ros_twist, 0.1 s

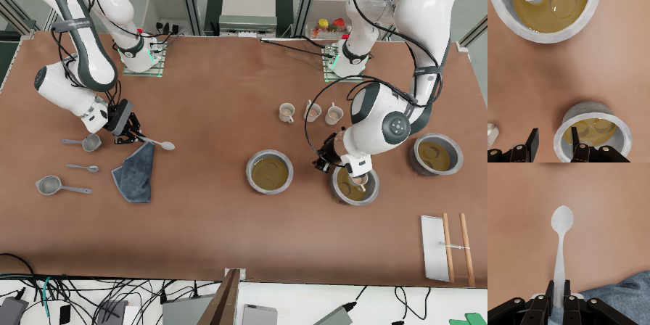R 496 -381 174, 11 46 -88, 97 -22 0, 15. L 578 279 228, -14 -18 -97, 92 -38 -7, 41. Camera 881 24 1037, -32 -1 -95, -3 100 0

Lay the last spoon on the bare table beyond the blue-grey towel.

right_twist: {linear: {x: 0.021, y: -0.282, z: -0.044}, angular: {x: 0.09, y: -0.04, z: 0.01}}
right_gripper: {position: 0.001}
left_twist: {linear: {x: 0.074, y: 0.258, z: -0.075}, angular: {x: 0.20, y: 0.04, z: -0.19}}
left_gripper: {position: 0.041}
